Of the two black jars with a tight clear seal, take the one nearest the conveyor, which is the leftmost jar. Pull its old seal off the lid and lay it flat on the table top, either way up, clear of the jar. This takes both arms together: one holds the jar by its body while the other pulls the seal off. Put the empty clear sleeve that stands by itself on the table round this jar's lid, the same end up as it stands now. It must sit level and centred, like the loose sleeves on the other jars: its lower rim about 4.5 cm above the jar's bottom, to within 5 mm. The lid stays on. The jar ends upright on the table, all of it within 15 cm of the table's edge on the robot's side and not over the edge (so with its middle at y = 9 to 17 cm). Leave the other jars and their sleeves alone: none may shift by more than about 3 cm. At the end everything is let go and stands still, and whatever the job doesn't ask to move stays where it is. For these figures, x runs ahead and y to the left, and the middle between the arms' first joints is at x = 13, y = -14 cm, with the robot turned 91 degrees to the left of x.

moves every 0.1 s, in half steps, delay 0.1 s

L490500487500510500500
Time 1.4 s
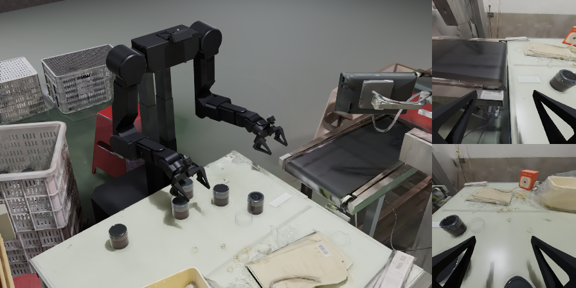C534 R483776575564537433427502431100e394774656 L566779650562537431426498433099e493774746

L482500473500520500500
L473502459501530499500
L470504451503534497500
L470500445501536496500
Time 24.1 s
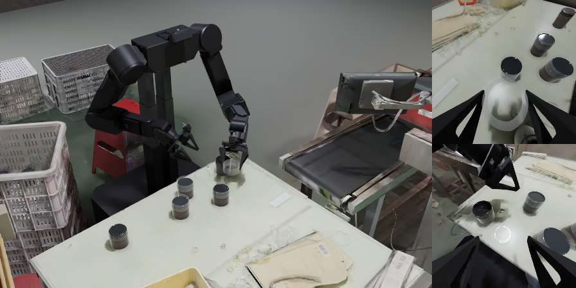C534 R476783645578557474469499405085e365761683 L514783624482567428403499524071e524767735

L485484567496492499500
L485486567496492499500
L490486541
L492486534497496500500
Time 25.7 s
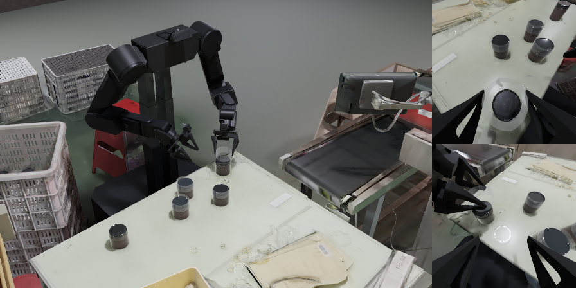C534 R476783645578557474469499405085e365761683 L507785649489566426401500514071e512766761

hold
hold
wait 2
L500502503
L497508506
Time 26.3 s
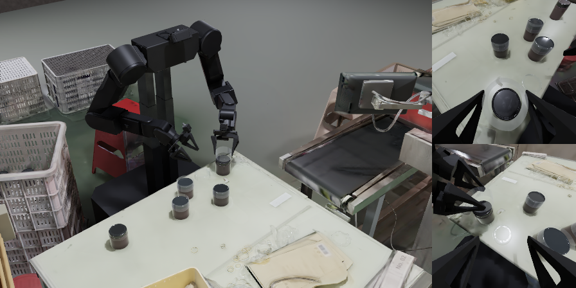C534 R476783645578557474469499405085e365761683 L507785649489566426401500514071e512766762

L499510507
L497512508
L499514507
L499516507
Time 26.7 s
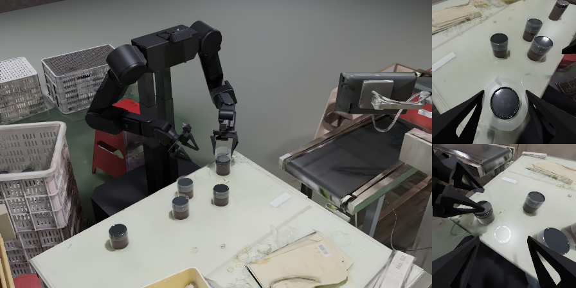C534 R476783645578557474469499405085e365761683 L506786650489565425401500515071e511765764

L501514507
L503508503
L501506501
L501504501
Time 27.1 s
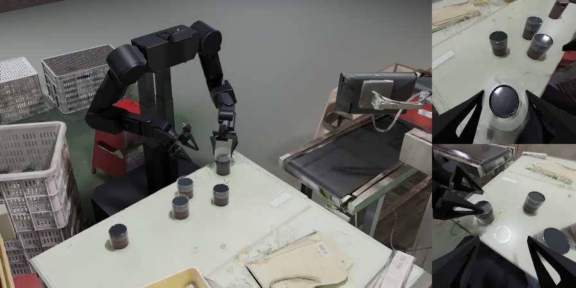C534 R476783645578557474469499405085e365761683 L506787651489565425401500515071e511765765

L501504501
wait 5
L501504501
L501506501
L501512501
L500516503
L499520504
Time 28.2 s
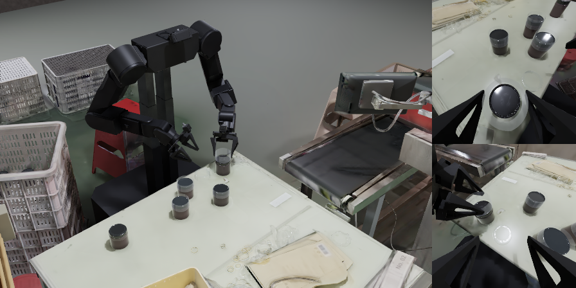C534 R476783645578557474469499405085e365761683 L506789651489565425401500514071e511765765

L497522506
L497520503
L496514501
L496512501
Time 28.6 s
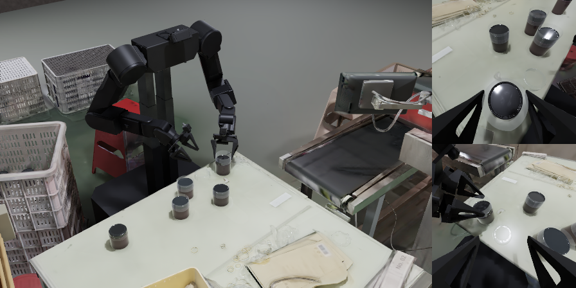C534 R476783645578557474469499405085e365761683 L506792652489565425401500514071e510765766

L494514500
L496514501
L496516501
L494512497
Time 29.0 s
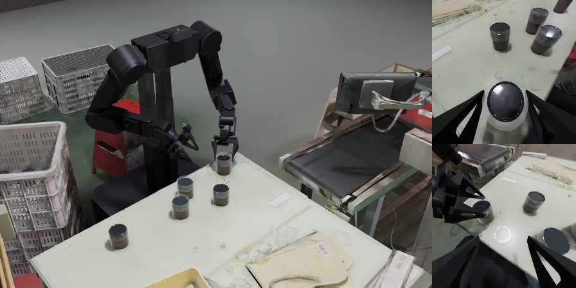C534 R476783645578557474469499405085e365761683 L507794652490565425401500514071e510765766

L494508497
L492504497
L492502497
L492502497
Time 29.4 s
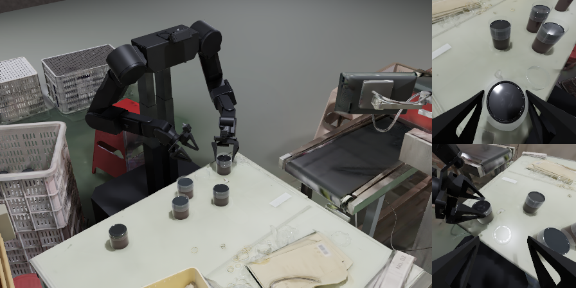C534 R476783645578557474469499405085e365761683 L507795652490566425401500514071e510765766

L492502497
L492502497
L492502497
L496502499
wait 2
L499502499501498501516
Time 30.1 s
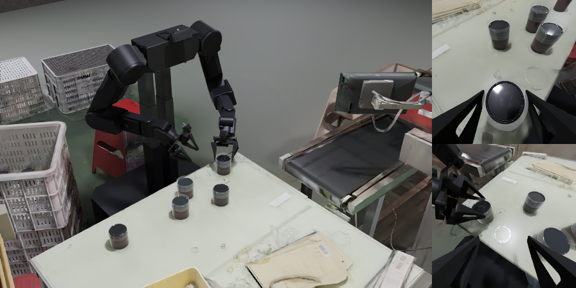C534 R476783645578557474469499405085e365761683 L507795652489565425401500514071e510765766

L500504500501498501516
L500498497499500501514
L500492497497500500506
L501490496497498500505
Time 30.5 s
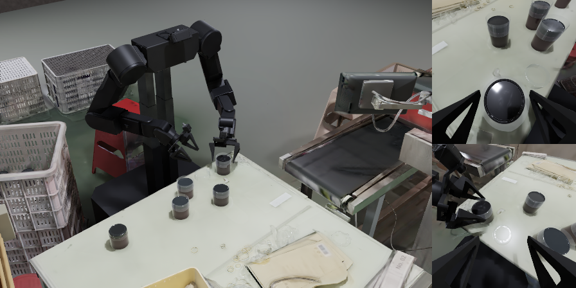C534 R476783645578557474469499405085e365761683 L506797652489567426401500514088e510765766

L500490497
L503468511
L504446527
L507416544
